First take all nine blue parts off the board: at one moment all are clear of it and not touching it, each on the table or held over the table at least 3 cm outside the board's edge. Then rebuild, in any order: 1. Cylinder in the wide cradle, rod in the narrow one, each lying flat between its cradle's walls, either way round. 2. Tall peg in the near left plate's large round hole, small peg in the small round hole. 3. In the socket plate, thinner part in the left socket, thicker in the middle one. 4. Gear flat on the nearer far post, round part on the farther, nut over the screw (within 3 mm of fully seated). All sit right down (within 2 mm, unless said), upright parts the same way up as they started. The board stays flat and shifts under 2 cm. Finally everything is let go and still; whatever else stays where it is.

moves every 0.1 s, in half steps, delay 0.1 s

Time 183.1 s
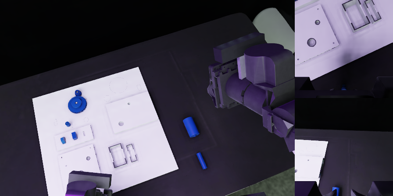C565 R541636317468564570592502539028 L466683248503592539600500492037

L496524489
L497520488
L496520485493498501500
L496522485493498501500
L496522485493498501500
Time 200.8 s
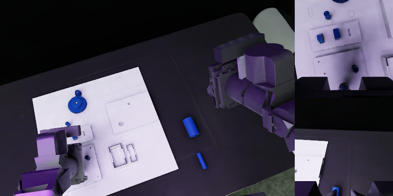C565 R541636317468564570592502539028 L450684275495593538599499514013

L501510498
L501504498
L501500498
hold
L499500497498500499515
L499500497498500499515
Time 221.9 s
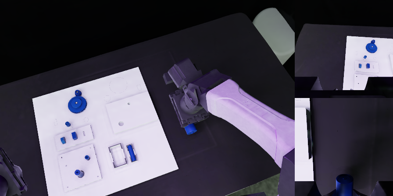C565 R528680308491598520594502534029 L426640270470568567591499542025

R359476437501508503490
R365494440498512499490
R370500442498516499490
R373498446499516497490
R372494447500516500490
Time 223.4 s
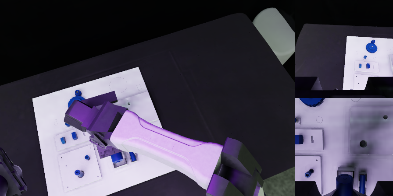C565 R476677287487597520594506532029 L426640270470568567591499542025

R503506497
R503506497
R503506497
R503506497
hold
hold
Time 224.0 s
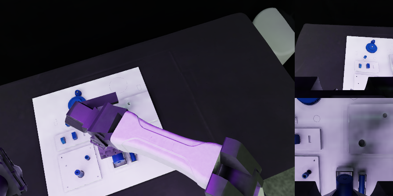C565 R476678287488597521595505531029 L426640270470568567591499542025

hold
R498496499
R500496500
R500496500
R500496500
R500496500
R500496500
R500496500
R500502500498500499490
R501508498499498497490
R499512497
R499512497
R501512498
R500512500
R500512500
R500510500
R500510500
R500510500
R500510500
R500510500
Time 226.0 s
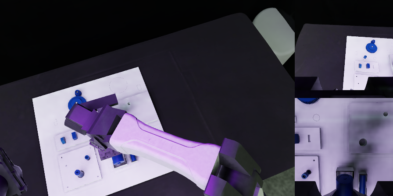C565 R476679287489597521595504531029 L426640270470568567591499542025

R500506500
hold
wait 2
R500504500499500497490
R500510500
R500514500497500497490
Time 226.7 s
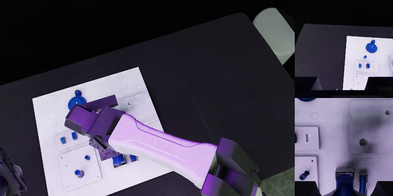C565 R476681286490597521595503531029 L426640270470568567591499542025

R499514502497500497490
R499512502497500497490
R497510501
R497502503
R497496501
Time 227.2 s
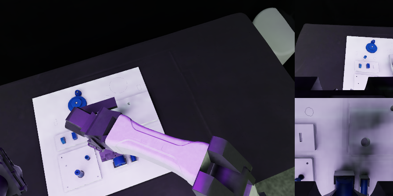C565 R476685286493598519595501531029 L426640270470568567591499542025

R497496501
R497496501
R499496502
R499496502
R499496502
R497496501
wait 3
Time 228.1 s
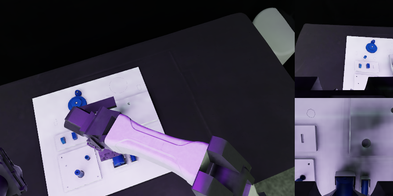C565 R476684287492598519595501531029 L426640270470568567591499542025

hold
hold
hold
R500500500498500499514
R500500500500500500512
R500500500500500500511
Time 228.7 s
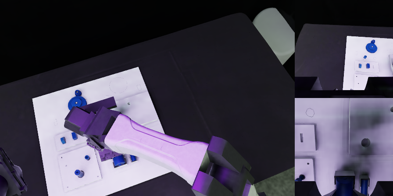C565 R476684286493598519595501531035 L426640270470568567591499542025

hold
hold
hold
hold
R500454500503500503500
R497406501505500509500
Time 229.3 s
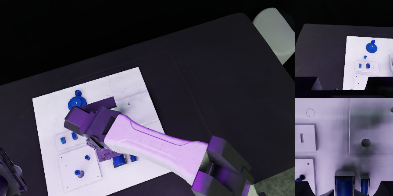C565 R476684286493598519595501531038 L426640270470568567591499542025

R502382501513494515500
R507372499520486523500
R526388492527478523500
R534410489531472523500
R535436492535468525500
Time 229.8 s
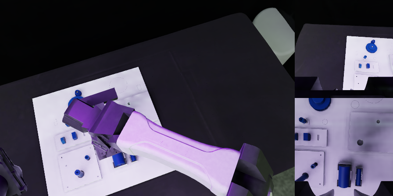C565 R478667286483595525592507538038 L426640270470568567591499542025

R530452496538466528500
R526458501540466532536
R520454505543466535536
R515454507544466538522
R513454506544466538500
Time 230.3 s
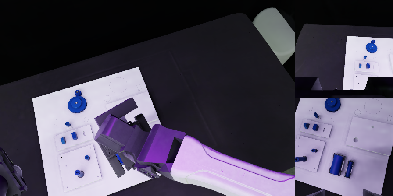C565 R489662281465586536581510557074 L426640270470568567591499542025

R516458503544466538500
R519460502542466537500
R523464498542464537500
R526464497540464536500
R529482496537466530500
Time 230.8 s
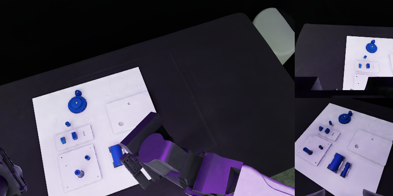C565 R498660279442569543566508575073 L426640270470568567591499542025

R529498498531468523500
R524500496525474518500
R520492496519478516500
R506482496516486514500
R497478501512492512500
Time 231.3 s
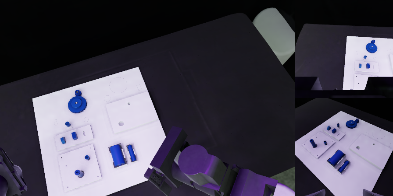C565 R505662277429557542552503585073 L426640270470568567591499542025

R495486502507496508500
R498494499504496506500
R500496500
hold
R502496501
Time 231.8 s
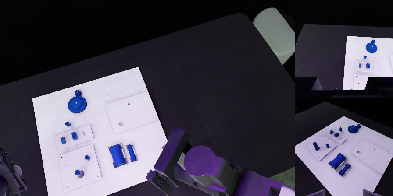C565 R505660277426553541549502587073 L426640270470568567591499542025

R502494501
R502496501
hold
hold
hold
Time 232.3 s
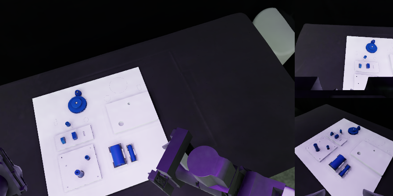C565 R505660278425551541549502587073 L426640270470568567591499542025

hold
hold
hold
hold
hold
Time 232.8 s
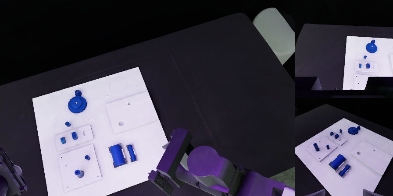C565 R505660278425551541549502587073 L426640270470568567591499542025

hold
hold
hold
hold
hold
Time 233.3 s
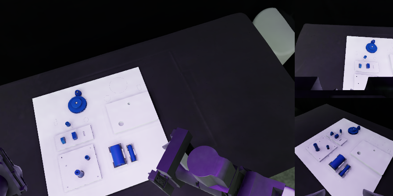C565 R505660278425551541549502587073 L426640270470568567591499542025

done
